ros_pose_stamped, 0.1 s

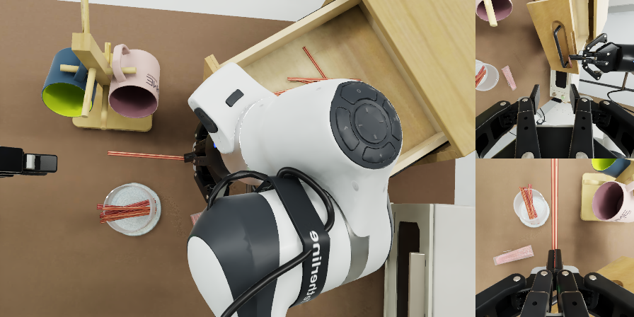R 618 -134 343, -2 40 -92, 100 4 -1, 3. L 592 53 393, 5 -86 -51, 3 -50 86, 44. Camera 553 -140 1010, 10 -8 -99, 5 -99 9
right_pose: {position: {x: 0.6178, y: -0.1340, z: 0.3432}, orientation: {x: -0.680, y: -0.705, z: -0.138, w: 0.149}}
right_gripper: {position: 0.0030}
left_pose: {position: {x: 0.5922, y: 0.0527, z: 0.3932}, orientation: {x: 0.867, y: 0.027, z: 0.013, w: 0.497}}
left_gripper: {position: 0.0441}

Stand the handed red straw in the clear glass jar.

right_pose: {position: {x: 0.6072, y: -0.1105, z: 0.3338}, orientation: {x: -0.673, y: -0.707, z: -0.150, w: 0.156}}
right_gripper: {position: 0.0002}
left_pose: {position: {x: 0.5947, y: 0.0394, z: 0.3866}, orientation: {x: 0.866, y: 0.027, z: 0.014, w: 0.498}}
left_gripper: {position: 0.0442}
